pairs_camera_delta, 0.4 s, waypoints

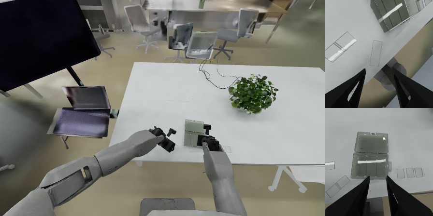R 277 213 858, 9 7 99, 99 11 -10, 40. L 47 270 864, 38 57 73, 70 34 -63, 64. Base. Camera 956, 1 -60 -80

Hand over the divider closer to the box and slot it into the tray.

R: position x=-22 y=+13 z=-1 rotation rx=-2.0 ry=-1.3 rz=+2.0 grip=-3 | L: position x=+24 y=+19 z=+22 rotation rx=+0.6 ry=-4.6 rz=+11.3 grip=-1
